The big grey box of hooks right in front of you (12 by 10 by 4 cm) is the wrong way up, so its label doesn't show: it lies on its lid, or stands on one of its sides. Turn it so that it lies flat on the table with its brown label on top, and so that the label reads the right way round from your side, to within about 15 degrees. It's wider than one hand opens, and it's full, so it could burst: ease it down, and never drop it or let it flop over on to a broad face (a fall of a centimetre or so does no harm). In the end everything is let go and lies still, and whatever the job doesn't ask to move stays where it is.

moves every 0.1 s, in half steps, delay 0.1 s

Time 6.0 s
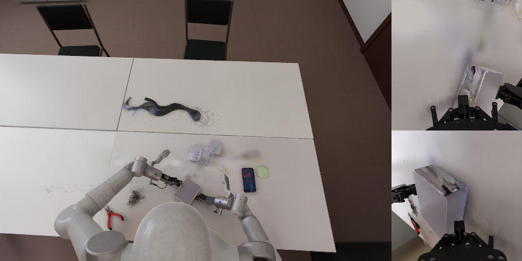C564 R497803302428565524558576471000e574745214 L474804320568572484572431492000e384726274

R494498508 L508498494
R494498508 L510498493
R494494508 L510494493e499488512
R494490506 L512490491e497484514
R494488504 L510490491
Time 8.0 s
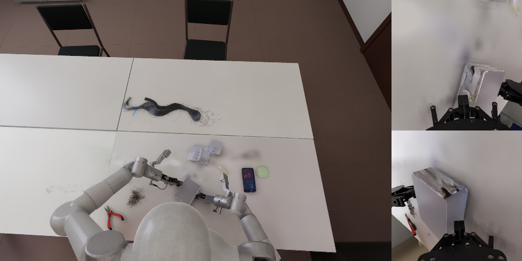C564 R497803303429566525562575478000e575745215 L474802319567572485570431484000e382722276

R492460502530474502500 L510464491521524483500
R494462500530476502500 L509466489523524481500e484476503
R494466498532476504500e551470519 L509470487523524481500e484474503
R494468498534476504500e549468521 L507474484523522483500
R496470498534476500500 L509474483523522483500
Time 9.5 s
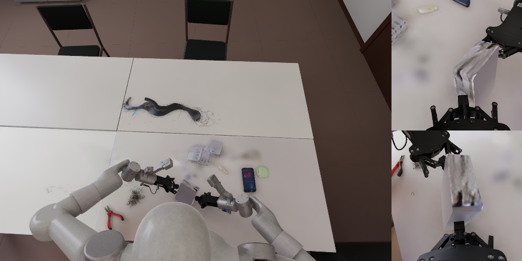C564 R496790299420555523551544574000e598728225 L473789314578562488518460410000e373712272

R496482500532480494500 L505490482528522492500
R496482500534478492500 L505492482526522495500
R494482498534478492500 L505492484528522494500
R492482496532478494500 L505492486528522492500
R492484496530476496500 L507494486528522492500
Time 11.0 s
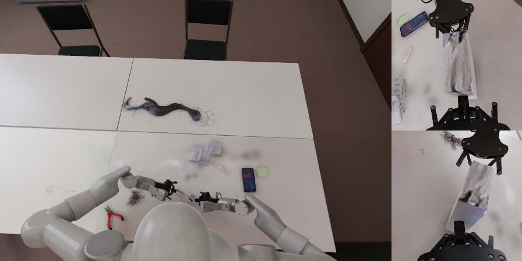C564 R497788297419556520501467594000e603721231 L472788308579561492466532411000e369709267

R494490506 L508494496
R494490506 L508494496
R494490506 L508494496
R494490506 L508494496
R494490506 L508494496
R494490504 L508494496
R494490504 L508494496
R494490504 L508494496
R494490504 L508494496
R494490504 L508494496
R494496504490500507500 L508500496488502503500
R494502504481500511500 L508506496478502507500
R495504512488500509500 L510506501488500503500
R495504512 L510506501
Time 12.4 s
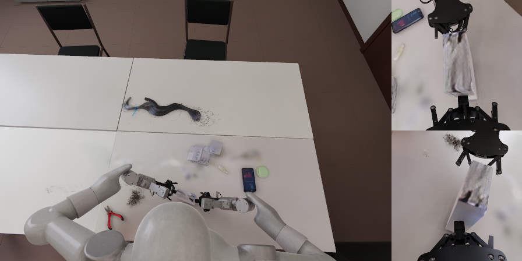C564 R497789297417554515502476597000e603722232 L472789307576563486465522409000e371710269

R494500506 L510506497
R494500504 L510504497
R502498502 L502504500
R508498498 L494502504
R524492491 L480496509
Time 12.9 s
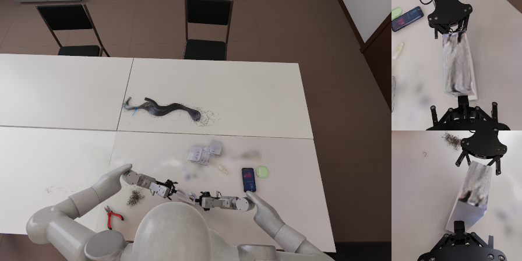C564 R497791297416553515502476597000e602723232 L472791308577562485465522409000e371711270

R537488488 L465490518
R530492492498508502540 L448488529
R516496497494514506540 L440488535
R510496497492514508540 L434488538502498502540
R512496499492514508540 L432484538502498502540
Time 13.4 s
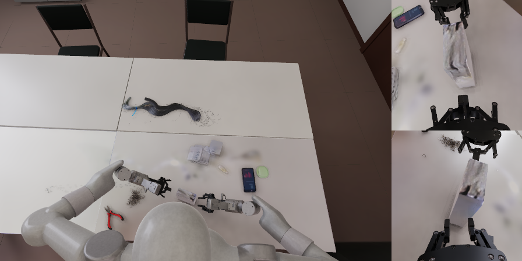C564 R502789295415550519509479597035e605718229 L462788311577562484464521409005e369708268

R512496499492516508528 L430482540502498502540
R508498498494510504515 L456490529502498502540
R506498498494508504500 L458486528502498500529
R508494502494512508500 L449480527502498500515
R510496499494512506500 L444482533
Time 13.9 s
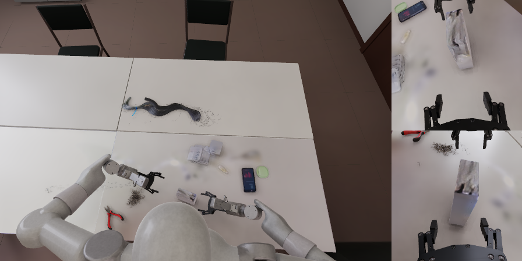C564 R503787295414545525521486597070e606715227 L449784317577562483463521409069e368705267

R510500499494510504500 L455484527
R506498502498506502500 L473490518
R504496502498508504500 L479490515
R502494504496510504500 L477488515
R500496502494508504500 L475488517
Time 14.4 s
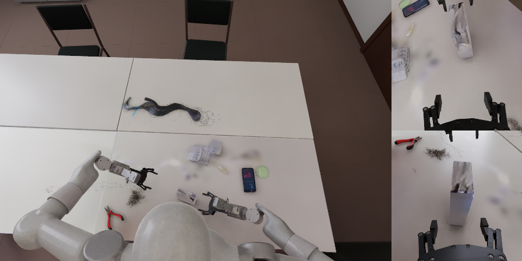C564 R504786294414542530529491595070e607714225 L441781321577562484464521409070e367703267

R500498504496506504500 L479490515
R502498504498506502500 L483492513
R502498504498506502500 L483492513
R502496504498506502500 L483492511
R502498504 L487494511
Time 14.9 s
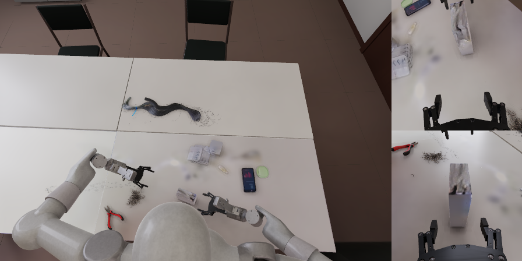C564 R504786294415540533534496594070e606714224 L437780322577562484464521409070e367702267

R500498504496508504500 L492498508
R496498506494512508500 L496498506
R496498504496508506500 L496498506
L496498506
R504502504 L496498506
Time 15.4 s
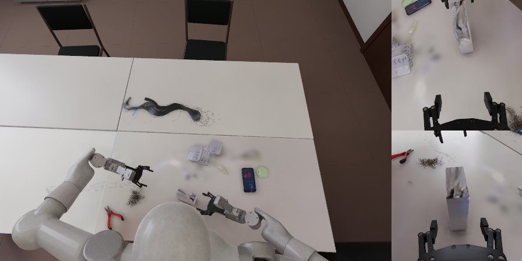C564 R503785295415538537540500592070e606715223 L437779323577562485464521409070e367702267

R504502504 L496498504
R504502504 L498500502
R502500504 L498500502
hold
hold
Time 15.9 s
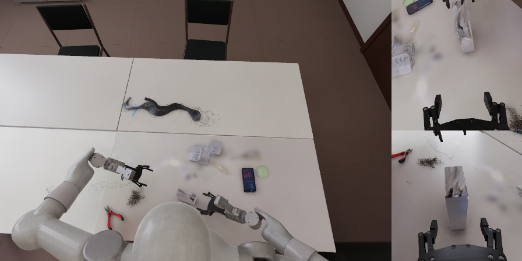C564 R503786295415538537540500591070e605716223 L436779324577562485465522409070e367702267

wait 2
R474510509500496500500
R451520517500494500500
R457510514
R465508514502498502486
R467514512500498500486
R467510512500498500491
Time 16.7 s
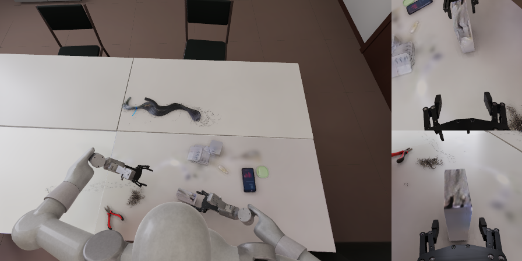C564 R495790298415538535538500592061e601724224 L436779324577562485465522409070e367702267

R472508510502500500495
R476506507
R484506503
R494502500500498500460
R498502498500498500460
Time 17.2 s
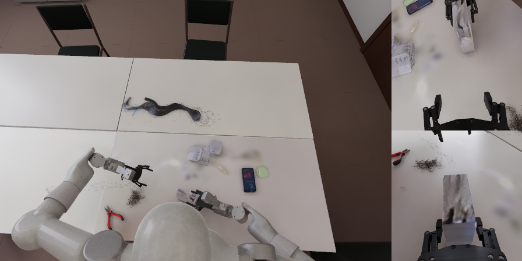C564 R490791301415538536538500592047e597729226 L436779324577562485465522409070e367702267

R498500498500498500460
R498500498500500500462
R498500498500500500462
R500502498498500500462
R498492496508496496490
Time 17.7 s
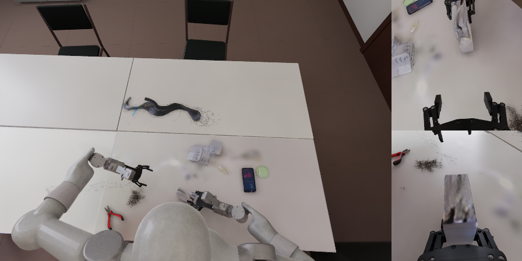C564 R490791301415538535538500592038e597729226 L436779324577562485465522409070e367702267

R498484496516492493490
R500480496526490491490
R498476498531488488490
R496484498518492495490
R498490502
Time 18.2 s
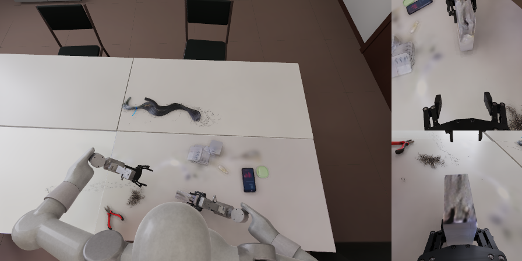C564 R489789300415539536530481593038e598727226 L436779324577562485465522409070e367702267

R500496502
R500496502
R500496502
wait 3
R498494500514494493490
R498490498527490488490
R496488494531488488490
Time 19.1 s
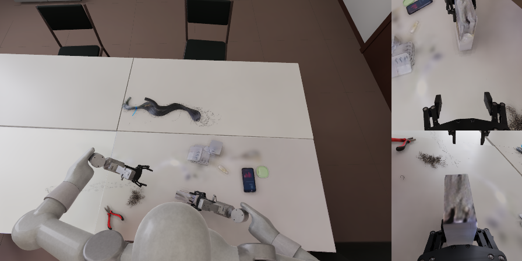C564 R489787300415539536526472592038e599727226 L436779324577562485465522409070e367702267

R498492492531486488490
R498494494531486488490
R498496496531488488490
R496496494531488488490
R496498494531486486490
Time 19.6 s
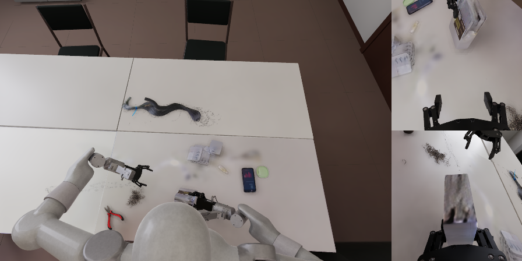C564 R489786299415537538511443581038e600725227 L436779324577562485465522409070e367702267

R496502494531486486490
R498502496531488488490
R498506496531488488490
R500512496531488486490
R498512496531488488490
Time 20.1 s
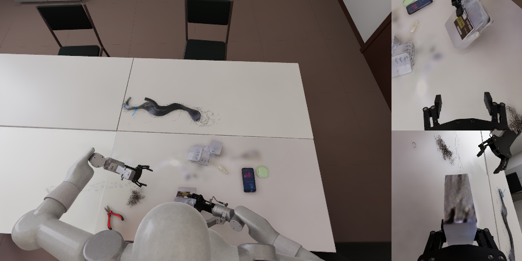C564 R488786298415537538494422562038e600725227 L436779324577562485465522409070e367702267

R498512496529488488490
R498516496529488488490
R498516498531488488490
R498520498531488486490
R498520498531488486490
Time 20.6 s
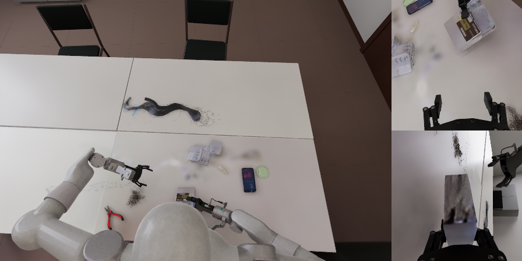C564 R488790297415535538476408532038e600726228 L436779324577562485465522409070e367702267

R498522498531488488490
R498524498531488488490
R498524500526492491490
R496524500520494493490
R496514500510496495514
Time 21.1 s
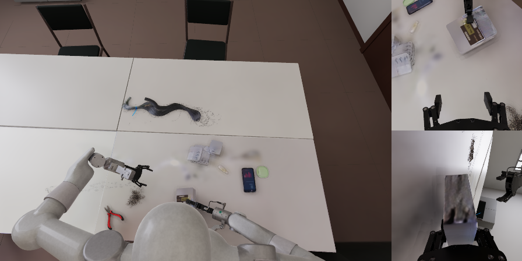C564 R488796296415534539464407504038e598728229 L436779324577562485465522409070e367702267

R498504502502500500510
R500500502502500500508
hold
hold
hold
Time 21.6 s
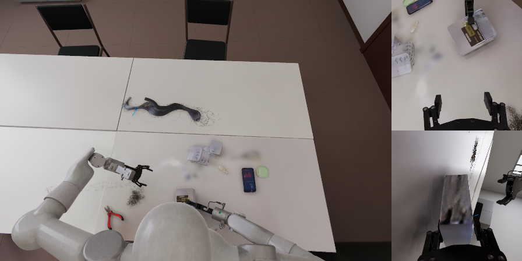C564 R487797296414534539463407500047e597729230 L436779324577562485465522409070e367702267

R504504500492504494523
R506506502483506491523
R512502499481506489514
R522508497481506487500
R526508495481504487500
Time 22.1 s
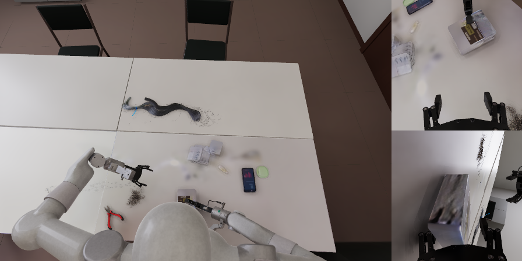C564 R489798296419544538458410512069e599728230 L436779324577562485465522409070e367702267

R524506495481504487500
R528504492489502491500
R529502490
R529502488
R527502486
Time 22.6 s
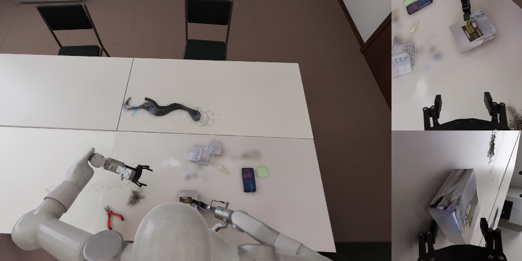C564 R495799295423553535452415522069e602723230 L436779324577562485465522409070e367702267

R533494484
R541486482
R527490488
R531468484
R541436480
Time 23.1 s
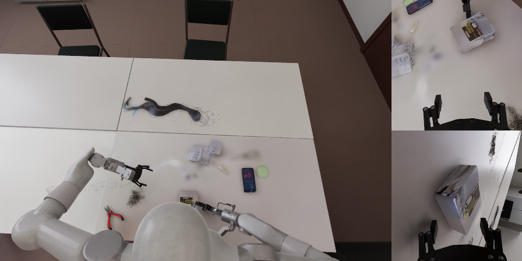C564 R502796291423553535452415522069e606715229 L436779324577562485465522409070e367702267

R533458484
R514490491
hold
hold
hold
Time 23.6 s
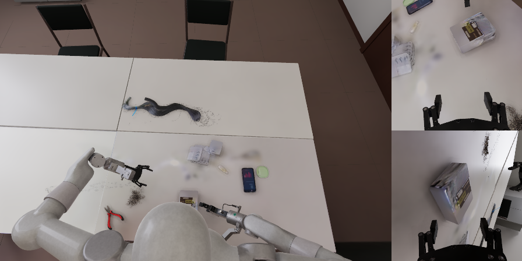C564 R507789289423553535452415522069e610705228 L436779324577562485465522409070e367702267

hold
hold
hold
hold
hold
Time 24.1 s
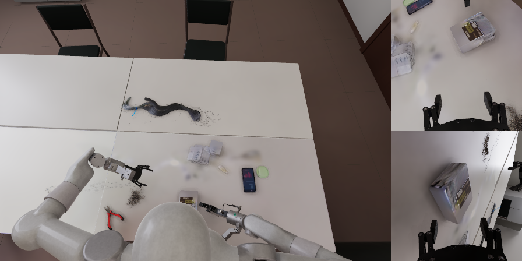C564 R507789289423553535452415522069e610705228 L436779324577562485465522409070e367702267

hold
hold
hold
hold
hold
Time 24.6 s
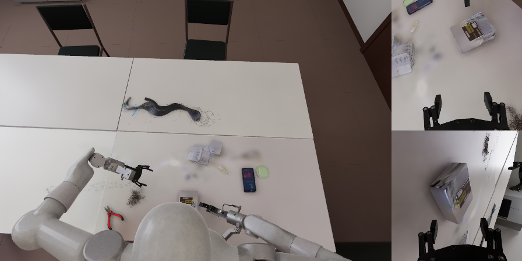C564 R507789289423553535452415522069e610705228 L436779324577562485465522409070e367702267

done
